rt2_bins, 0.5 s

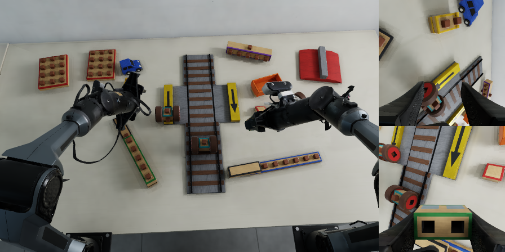R 325 -169 103, 22 48 -85, 29 -86 -41, 63. L 414 175 105, 54 -27 -80, 72 -33 60, 55. Camera -25 34 827, 43 -1 -90, -3 -100 0

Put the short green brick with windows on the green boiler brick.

0 129 169 162 175 120 133 199 140 138 145 159 97 109 114
